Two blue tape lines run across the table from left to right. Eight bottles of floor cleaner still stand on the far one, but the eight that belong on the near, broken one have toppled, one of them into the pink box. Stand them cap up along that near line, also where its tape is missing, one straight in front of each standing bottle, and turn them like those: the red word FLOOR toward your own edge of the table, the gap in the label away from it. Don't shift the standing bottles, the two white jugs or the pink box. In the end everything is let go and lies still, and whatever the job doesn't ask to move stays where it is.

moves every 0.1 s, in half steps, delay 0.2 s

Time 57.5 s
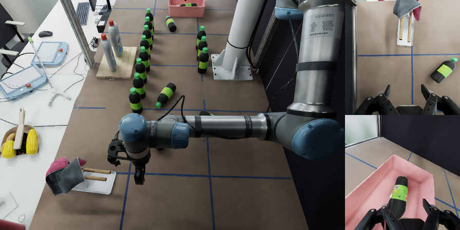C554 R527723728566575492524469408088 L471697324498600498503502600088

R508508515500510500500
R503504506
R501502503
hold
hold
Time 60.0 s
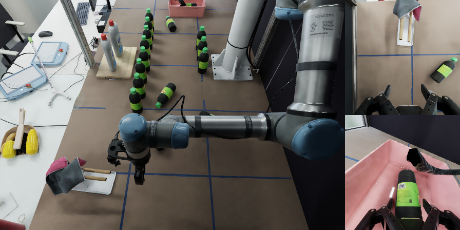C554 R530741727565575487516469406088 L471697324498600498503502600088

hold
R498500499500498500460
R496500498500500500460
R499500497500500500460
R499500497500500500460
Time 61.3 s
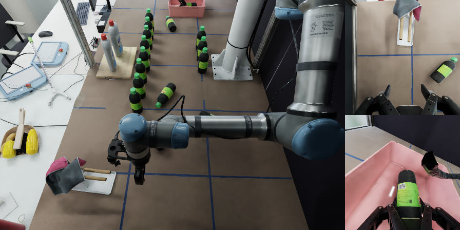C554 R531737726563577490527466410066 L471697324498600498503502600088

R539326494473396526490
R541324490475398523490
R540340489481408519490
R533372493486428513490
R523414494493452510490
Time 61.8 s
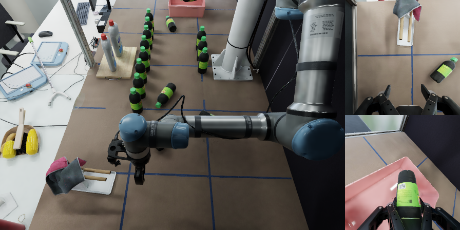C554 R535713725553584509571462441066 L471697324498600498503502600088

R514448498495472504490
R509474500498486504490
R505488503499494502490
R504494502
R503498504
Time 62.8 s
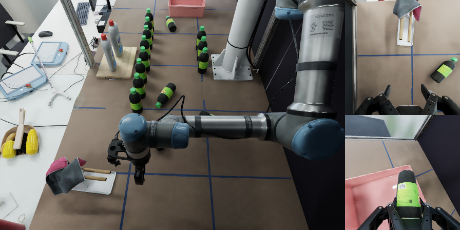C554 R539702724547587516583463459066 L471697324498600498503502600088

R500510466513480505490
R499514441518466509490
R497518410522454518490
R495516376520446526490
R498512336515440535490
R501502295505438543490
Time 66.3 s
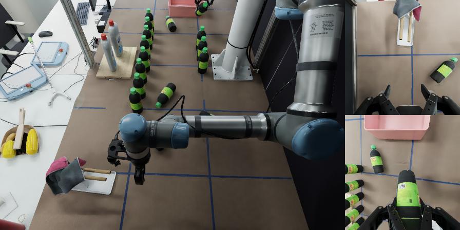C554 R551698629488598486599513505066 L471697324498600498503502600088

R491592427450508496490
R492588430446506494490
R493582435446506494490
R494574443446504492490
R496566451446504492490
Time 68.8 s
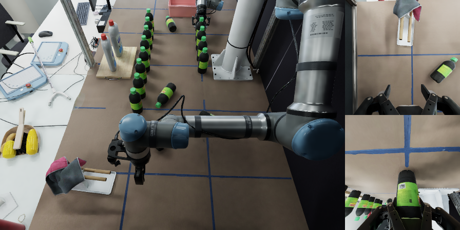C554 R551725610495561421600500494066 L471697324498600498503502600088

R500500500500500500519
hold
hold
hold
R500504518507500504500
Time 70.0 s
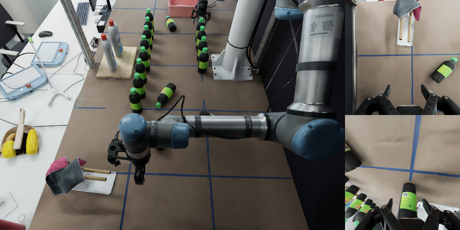C554 R549724634485581443598520502087 L471697324498600498503502600088

R493474587536486517500
R496486546520492508500
R500492522510496503500
R501496512
R501498507
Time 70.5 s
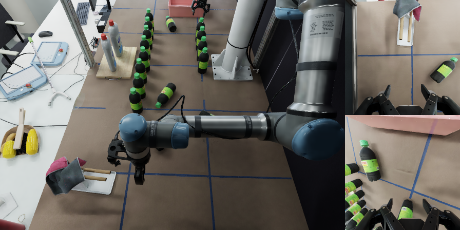C554 R548720651479590463595529516087 L471697324498600498503502600088

R500498504
hold
hold
hold
R491508500501500503500
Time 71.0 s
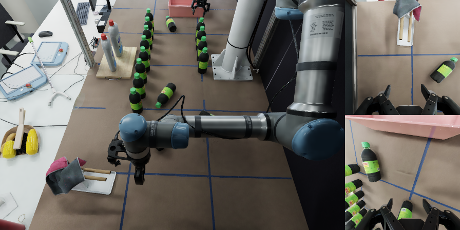C554 R548720652479591464594528517087 L471697324498600498503502600088

R468524506508498506500
R427544514516496508500
R381560521525496513500
R332566532532496512500
R292556540535498511500
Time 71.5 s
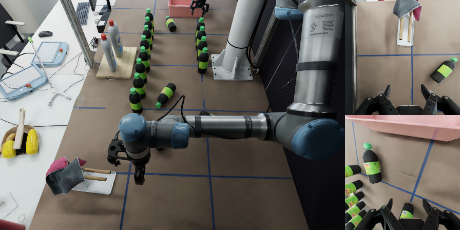C554 R543723654477592468593530519087 L471697324498600498503502600088

R264536545534500509500
R258512549530502507500
R276490548522502505500
R322480538517502502500
R381480525511502501500
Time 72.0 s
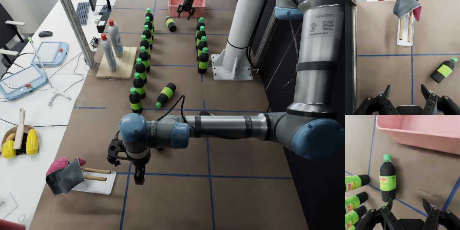C554 R511730660472595484592531525087 L471697324498600498503502600088

R427484514
R462492507
R481496501
R491498500
R494500499
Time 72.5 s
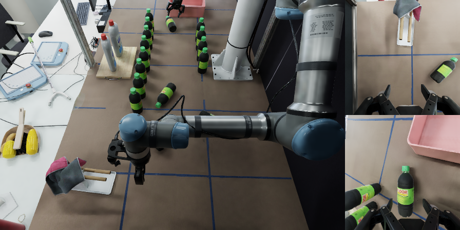C554 R497727664472595488592530525087 L471697324498600498503502600088

R496500498
hold
hold
hold
hold
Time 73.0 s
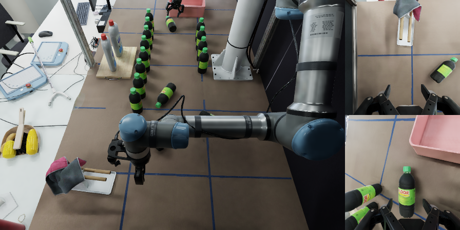C554 R496727663472595488592530525087 L471697324498600498503502600088

R489536499
R471600496
R463630492
R468614492
R479580493
R488546496
R495522497
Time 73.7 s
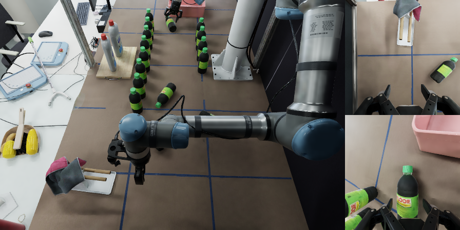C554 R492741663472595489592530526087 L471697324498600498503502600088

R496510498
R498504499
hold
hold
hold
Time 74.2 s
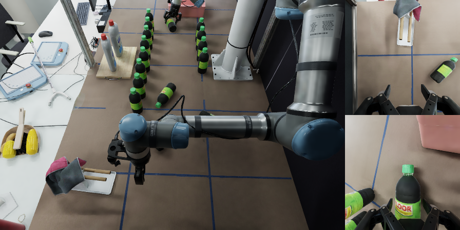C554 R491744663472595488592530526087 L471697324498600498503502600088

hold
R500498500500500500460
R500498500500500500460
R500498500500500500460
hold
R502500501500500500460
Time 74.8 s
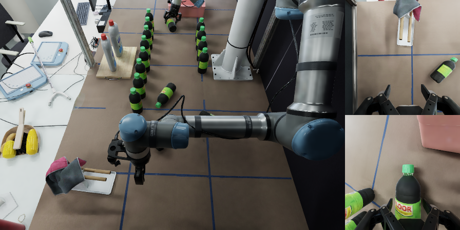C554 R491744662472595488592530526075 L471697324498600498503502600088

R501500503500500500460
R501500503500500500460
R506498501501502503460
R517486498503506506490
R532466494506514514490
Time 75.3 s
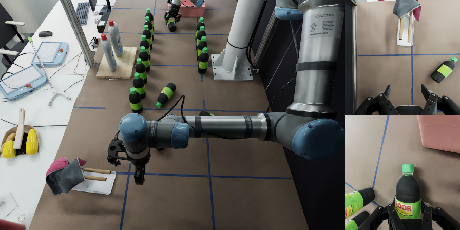C554 R491744663472595488592530525066 L471697324498600498503502600088

R547442488509520523490
R557412482510526532490
R561388478509528539490
R556370475505526541490
R548368473503522538490
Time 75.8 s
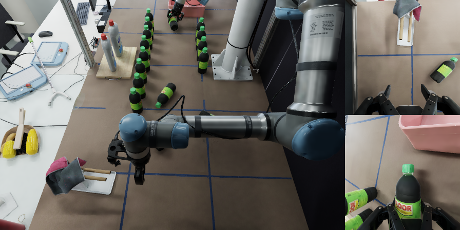C554 R497736661461592495590539518066 L471697324498600498503502600088

R534388477500516530490
R523422483500510521490
R513452489500506513490
R505476494501504507490
R502488496
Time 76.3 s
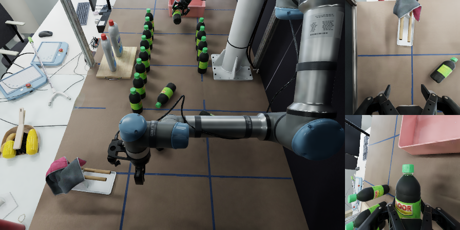C554 R503720658447585501584553511066 L471697324498600498503502600088

R501494498
hold
hold
hold
hold
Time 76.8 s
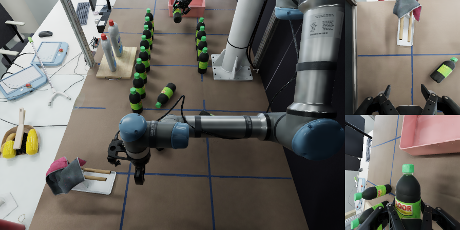C554 R504718658445584502583554510066 L471697324498600498503502600088

R502504501500498500490
R511512501505492503490
R521524502512486507490
R537536503523476512490
R553542503532466517490
R566544499538454522490
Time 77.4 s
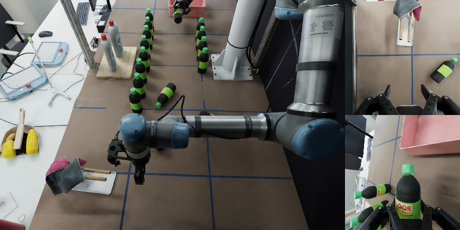C554 R505720658444583502582555515066 L471697324498600498503502600088

R578540493541444529490
R587532485544436532490
R593520477542430536490
R599506466540426539490
R601492458535426541490
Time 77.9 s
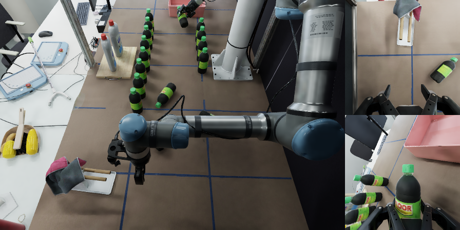C554 R516726657432574502566559547066 L471697324498600498503502600088

R599480453528426542490
R597470449522430539490
R589466452517438536490
R574466458512448529490
R557472469509462523490
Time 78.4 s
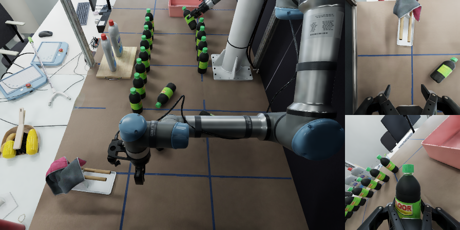C554 R531724650421559485530559575066 L471697324498600498503502600088

R538482479504476514490
R522490489503486508490
R512496495502492505490
R505498498
hold
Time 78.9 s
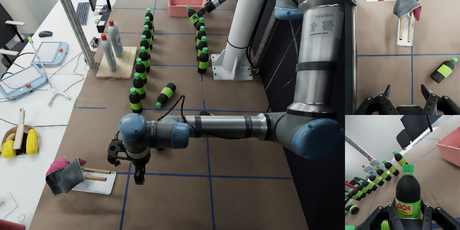C554 R538720646419552474512559580066 L471697324498600498503502600088

hold
hold
hold
hold
hold
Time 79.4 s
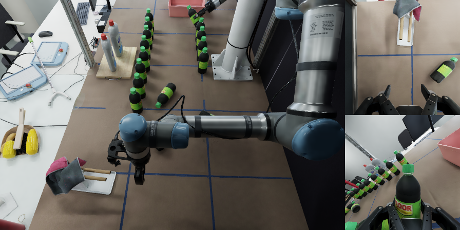C554 R538720646419552473511559580066 L471697324498600498503502600088

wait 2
R496502503504498505490
R493508505514490521490
R492514507530476543490
R499518502543464568490
R514522491556452586490
R537522477563444599490
R558522463564442601490
R571522456557446593490
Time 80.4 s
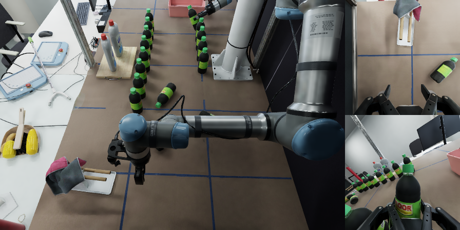C554 R537723647411532468481540590066 L471697324498600498503502600088

R567518458545456573490
R552514469529470549490
R536508478516482529490
R521504486508490515490
R512502490503496508490
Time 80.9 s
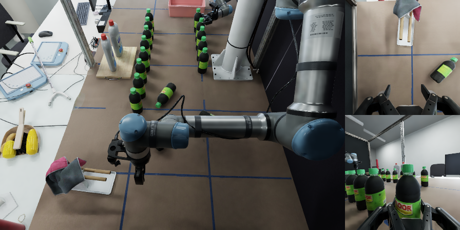C554 R546725642413506451451503587066 L471697324498600498503502600088

R505502494
R505500496
hold
hold
hold
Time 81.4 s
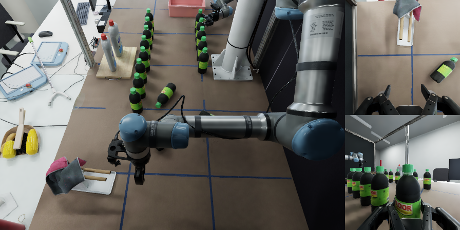C554 R547726641414503450450500586066 L471697324498600498503502600088

hold
hold
hold
R499500502501500498522
R499500502501500498522
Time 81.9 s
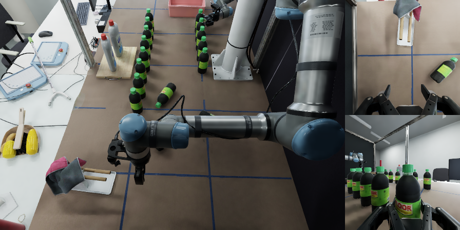C554 R547726641414503450450500586066 L471697324498600498503502600088

R499500502501500498522
R499502502500500500522
R499500502502498501519
hold
hold
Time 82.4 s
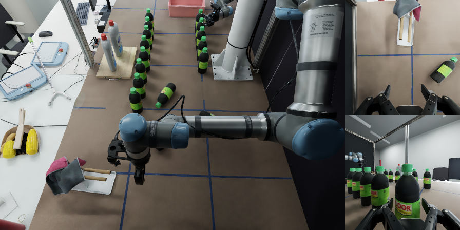C554 R547726641414504450450501587088 L471697324498600498503502600088

hold
hold
hold
hold
hold
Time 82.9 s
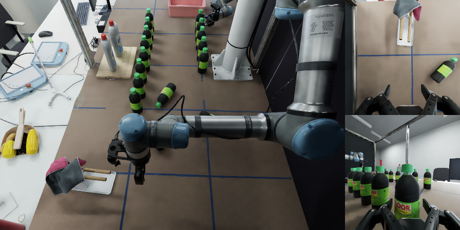C554 R547726641414504449449500586088 L471697324498600498503502600088

R509494505
R518488509
R527482514
R531478518
R534476520
R535474523
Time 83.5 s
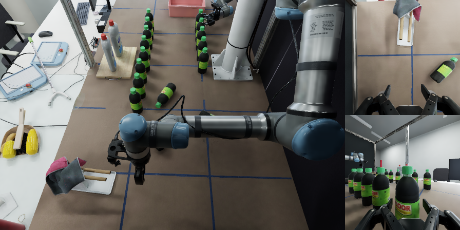C554 R549724642414504449449500586088 L471697324498600498503502600088

R535474523
R535474523
R528480519
R525482517
R526484516
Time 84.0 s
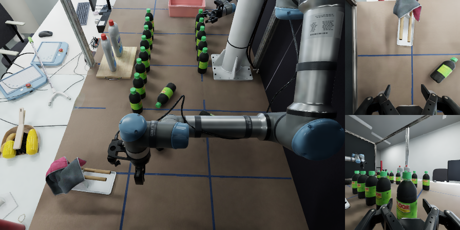C554 R554720645414504449449500586088 L471697324498600498503502600088

R519488512
R513492509
R509496505
R505498503
hold
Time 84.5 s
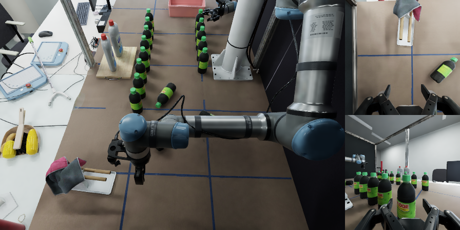C554 R557718647414504449449500586088 L471697324498600498503502600088

hold
L495506513496504498500
L487524547491516491500
L476550602483534484500
L468578664475556475500
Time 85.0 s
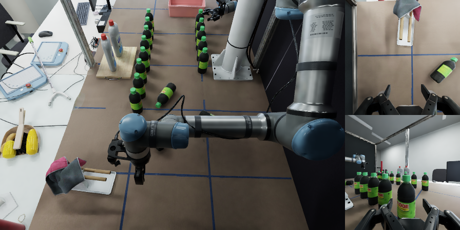C554 R557717647414504449449500586088 L471697325499600497504503600088

L471604724469574468500
L479588690474562473500
L493600720473572470500
L511606736473576470500
L515584691480562478500
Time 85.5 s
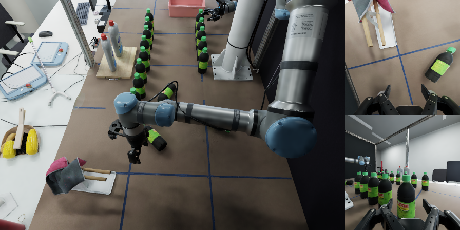C554 R558718647414504449449500586088 L467709350509598483534513593088

L529586703481564476500
L538578687483560480500
L536566659486550484500
L530546615490536488500
L519528571495522493500
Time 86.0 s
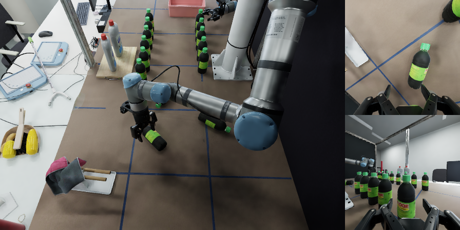C554 R558718647414504449449500586088 L470723380513594468564516575088

L512514538497512496500
L506506519499506497500
L503502511
L502502505
hold
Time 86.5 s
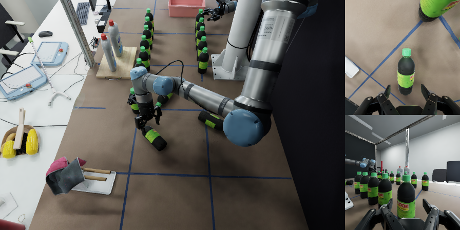C554 R557718647414504449449500586088 L473726389513593465572516568088

hold
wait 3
L496536495
L491604486
L491640482
L492624485
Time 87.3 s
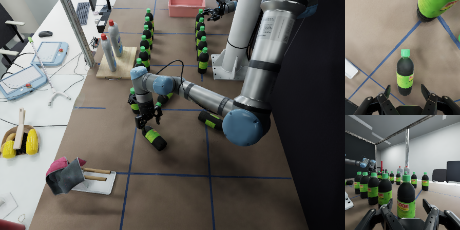C554 R557718647414504449449500586088 L472729389513593465572515568088

L497588489
L499550493
L500526496
L501512498
L500506500
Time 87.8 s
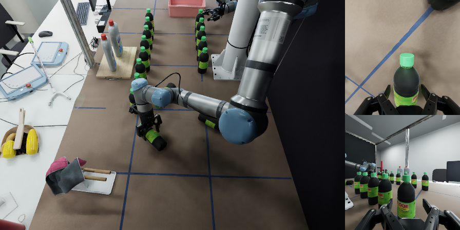C554 R557718647414504449449500586088 L472743387513593465572515568088

hold
hold
hold
hold
hold
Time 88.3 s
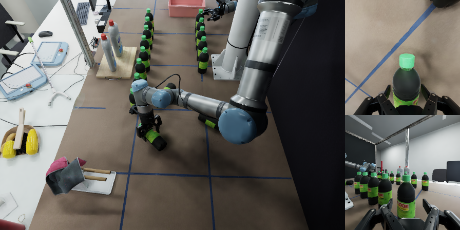C554 R557718647414504449449500586088 L472744387513593465572515568088

L500498500500500500460
L500498500500500500460
L500498500500500500460
hold
L500498500500500500460
L500500500500500500460
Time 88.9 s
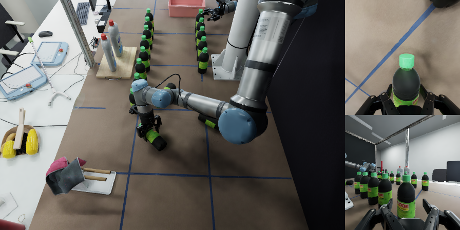C554 R557718647414504449449500586088 L472744387513593465572516568067

L501500498500500500460
L501500498500500500460
L503496504502504501490
L514484516508518506490
L531462536518536514490
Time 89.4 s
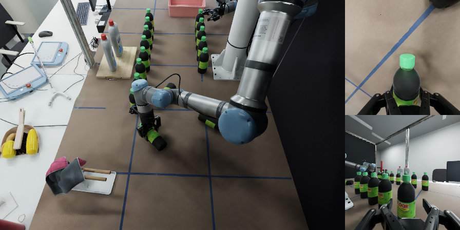C554 R557718647414504449449500586088 L472744387513593465572515568066

L551432563529554522490
L571398589537570528490
L586364611541580533490
L596342623542580536490
L593338619539574534490
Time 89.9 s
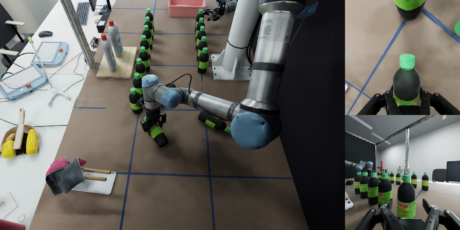C554 R557718647414504449449500586088 L478735395497597476585515550066

L578362597531558527490
L554402569522538518490
L534440543512522511490
L517468523506512505490
L510484512503506504490
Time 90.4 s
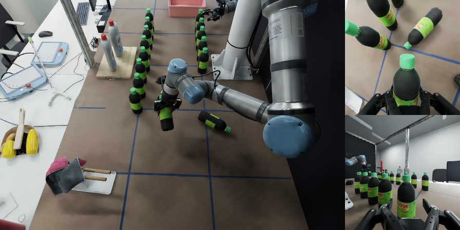C554 R557718647414504449449500586088 L490715409478598497594522525066

L504494505
L503498504
hold
hold
hold
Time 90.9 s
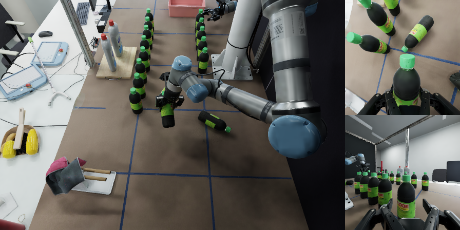C554 R557718647414504449449500586088 L491713411477597498595523523066

hold
L502504510
L508514540504502505490
L520530587511504510490
L541542646518506516490
L568550703531504523490
L602548752544502523490
